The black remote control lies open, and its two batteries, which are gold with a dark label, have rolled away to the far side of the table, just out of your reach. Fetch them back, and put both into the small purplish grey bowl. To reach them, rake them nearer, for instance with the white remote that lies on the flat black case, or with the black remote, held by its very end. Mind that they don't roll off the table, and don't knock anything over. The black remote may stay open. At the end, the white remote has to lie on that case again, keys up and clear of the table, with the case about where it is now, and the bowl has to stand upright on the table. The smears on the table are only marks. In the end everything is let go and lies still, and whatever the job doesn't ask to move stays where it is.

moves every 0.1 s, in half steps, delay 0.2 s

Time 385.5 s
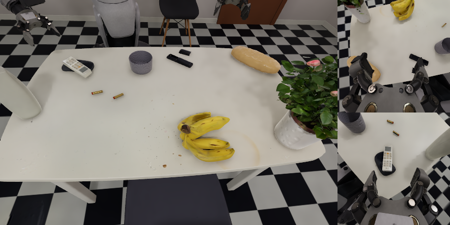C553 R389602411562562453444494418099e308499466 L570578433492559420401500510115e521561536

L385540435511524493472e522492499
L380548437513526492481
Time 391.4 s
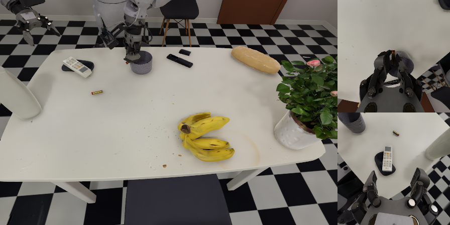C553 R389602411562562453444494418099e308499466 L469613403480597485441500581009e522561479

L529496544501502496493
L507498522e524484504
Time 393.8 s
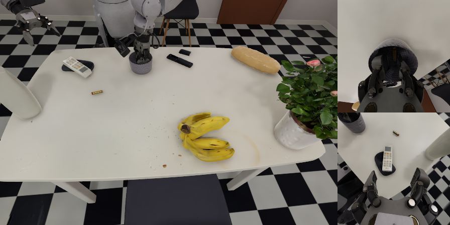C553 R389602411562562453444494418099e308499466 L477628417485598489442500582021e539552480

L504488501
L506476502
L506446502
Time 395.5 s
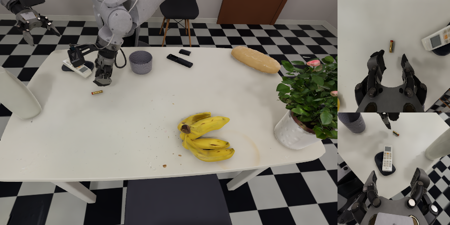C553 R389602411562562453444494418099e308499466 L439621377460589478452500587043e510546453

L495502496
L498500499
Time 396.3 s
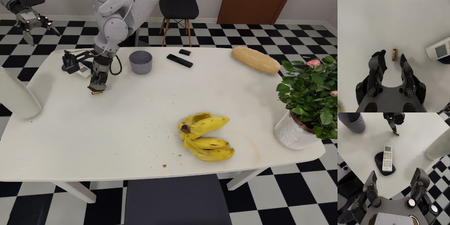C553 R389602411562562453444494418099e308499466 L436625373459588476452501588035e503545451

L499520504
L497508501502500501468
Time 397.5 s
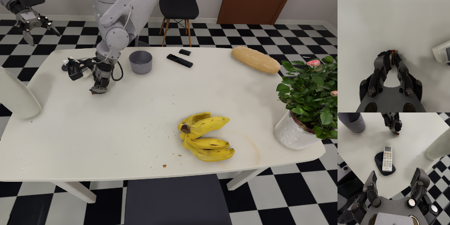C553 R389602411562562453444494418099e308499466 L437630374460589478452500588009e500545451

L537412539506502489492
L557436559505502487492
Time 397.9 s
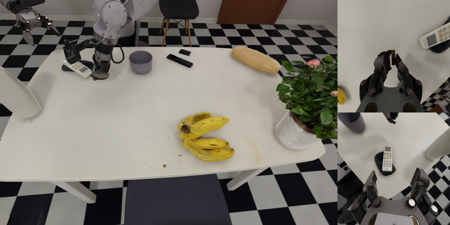C553 R389602411562562453444494418099e308499466 L443615380467593482452500588009e512545453

L596498605507500488492e589516571
L592496604509500488492
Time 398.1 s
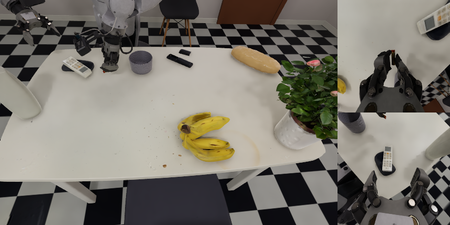C553 R389602411562562453444494418099e308499466 L452613389472595484452501588009e522546458

L590496599509500488492
L589496596507500488492
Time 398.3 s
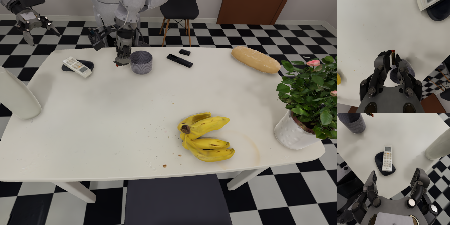C553 R389602411562562453444494418099e308499466 L462613400477596486452501588009e531547465

L565496573505500491492
L542498549504500495492e545468523
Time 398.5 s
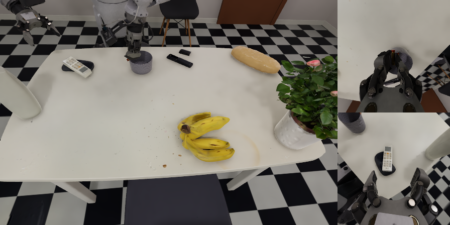C553 R389602411562562453444494418099e308499466 L472612410481598489452500588009e538546472

L517498523e526474503
L509498505
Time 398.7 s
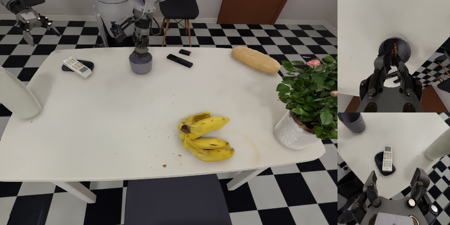C553 R389602411562562453444494418099e308499466 L477612416484598491452500588009e543545476

hold
hold
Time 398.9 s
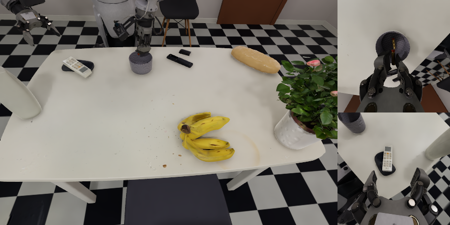C553 R389602411562562453444494418099e308499466 L479612419485598492452500588009e546542477

hold
hold
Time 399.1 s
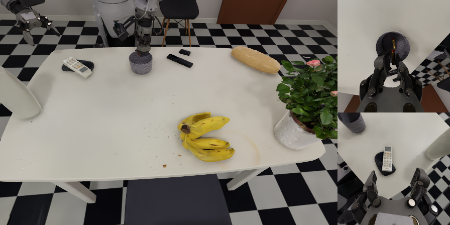C553 R389602411562562453444494418099e308499466 L479612419485598491452500588009e546542477

L497510501
L496522501
L494544500
L489560500e487508489
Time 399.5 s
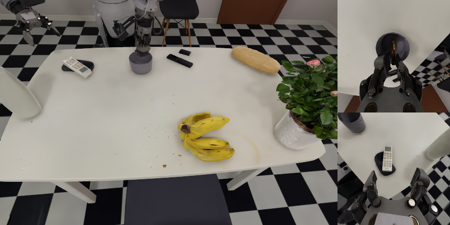C553 R389602411562562453444494418099e308499466 L479613418484598491452500588009e546542477

L490562503e485508488
L494554498
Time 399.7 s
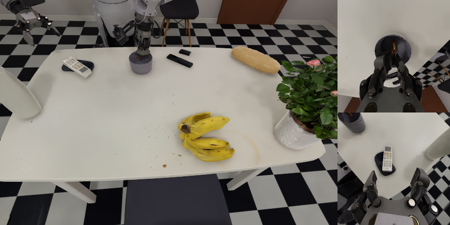C553 R389602411562562453444494418099e308499466 L478618418484598491451500587009e545543476

L496534499
L497520503
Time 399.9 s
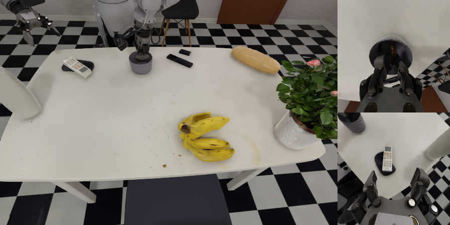C553 R389602411562562453444494418099e308499466 L477624418484598491452500587009e543544475

L497508501500502500514
L497506501500502500513
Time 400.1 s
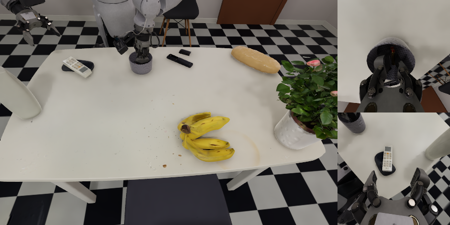C553 R389602411562562453444494418099e308499466 L477627418484598491451500587009e542545475

L499504502500500500510
hold
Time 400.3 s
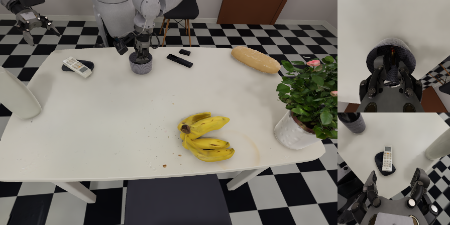C553 R389602411562562453444494418099e308499466 L477627418484598491452500588015e542545475

hold
hold
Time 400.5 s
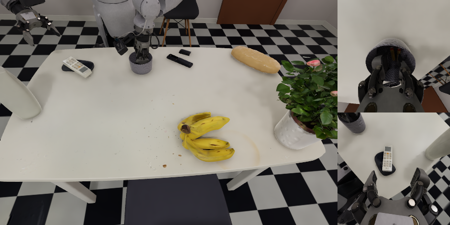C553 R389602411562562453444494418099e308499466 L476628418484598491452500588020e542545475

hold
hold
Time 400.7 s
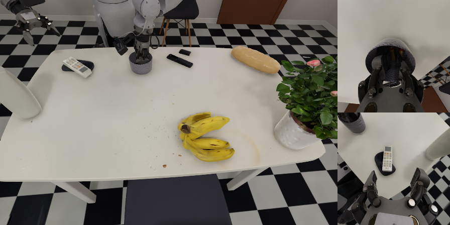C553 R389602411562562453444494418099e308499466 L476628418484598491452500588020e542545475

L502488501
L504474501
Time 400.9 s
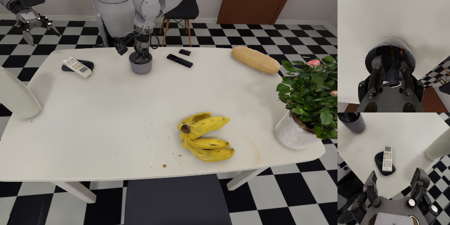C553 R389602411562562453444494418099e308499466 L476628418484598491452500588020e542545475

L510444502500500500505
L515422501498500499505
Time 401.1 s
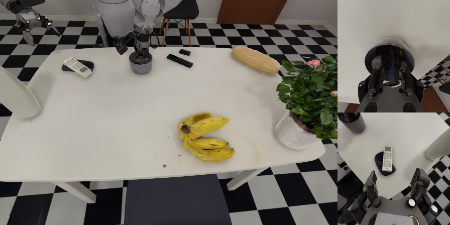C553 R389602411562562453444494418099e308499466 L476627419484598491452500588020e542545475

L535416502495496502525
L555420507492492504523
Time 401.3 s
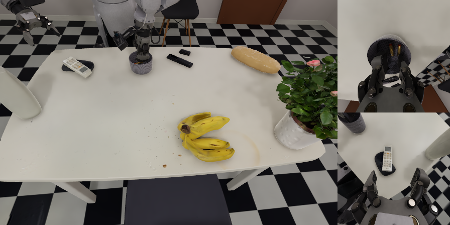C553 R389602411562562453444494418099e308499466 L478621420485598492452500588023e545543476

L591432512488484504536
L607440516484480509525e575424598
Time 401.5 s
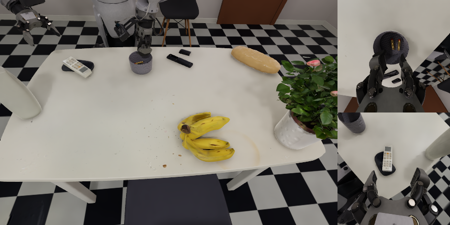C553 R389602411562562453444494418099e308499466 L481612420483598490451500587039e549539479

L625450520486476510536e568414616
L630452522486476510525
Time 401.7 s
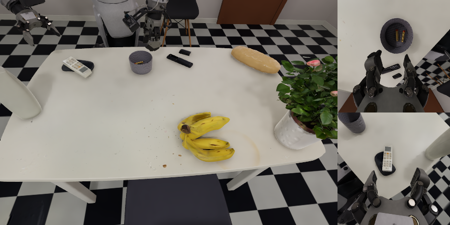C553 R389602411562562453444494418099e308499466 L490605421481597484446503584061e556533487

L622454521484476509522
L618458522487478508511
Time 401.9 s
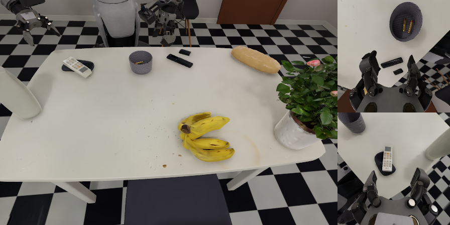C553 R389602411562562453444494418099e308499466 L503600423478595477438505579084e563524498

L585470518492484505506
L560482511496488501500
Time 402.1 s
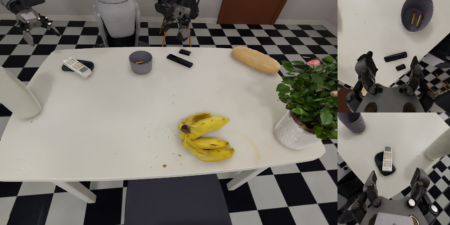C553 R389602411562562453444494418099e308499466 L515595425477592469432507573097e566515509

L523492506
L508496503
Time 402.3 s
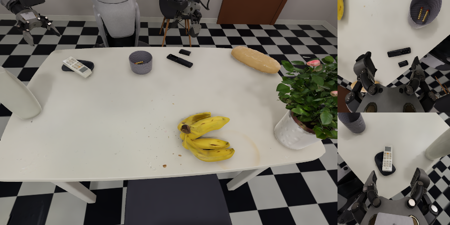C553 R389602411562562453444494418099e308499466 L523593426477591465428508569100e567508516

hold
hold
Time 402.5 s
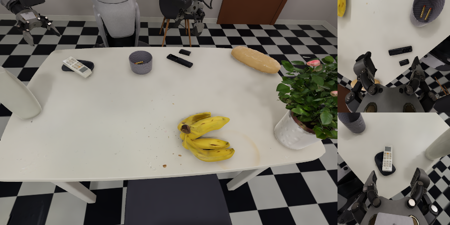C553 R389602411562562453444494418099e308499466 L525592427478591465427509568100e567507517

hold
hold
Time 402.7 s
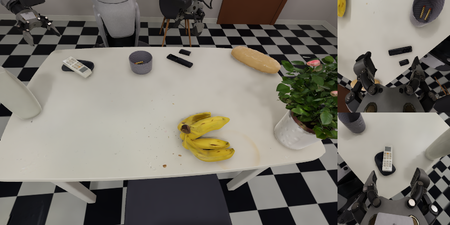C553 R389602411562562453444494418099e308499466 L525592427478591465427509568100e567507517

hold
hold
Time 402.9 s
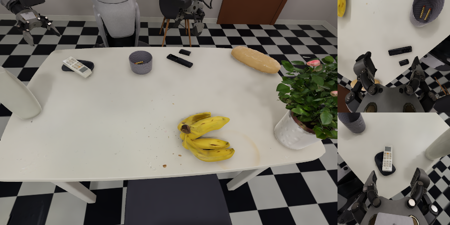C553 R389602411562562453444494418099e308499466 L525592427478591465427509568100e567506517

hold
hold
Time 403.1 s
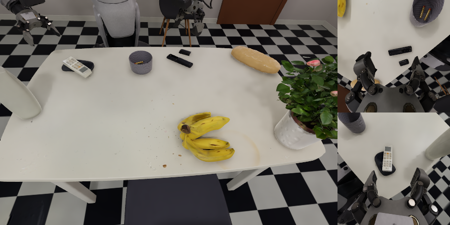C553 R389602411562562453444494418099e308499466 L525592427478591465427509568100e567506517

hold
hold
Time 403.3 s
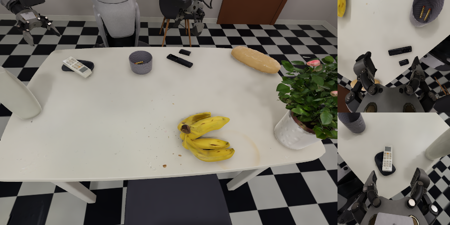C553 R389602411562562453444494418099e308499466 L525592427478591465427509568100e567506517

hold
hold
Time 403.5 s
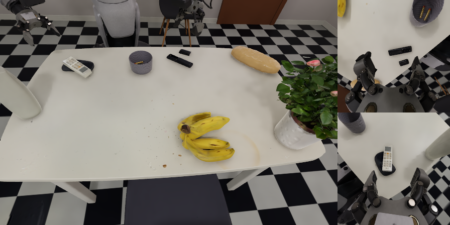C553 R389602411562562453444494418099e308499466 L525592427478591465427509568100e567506517

done
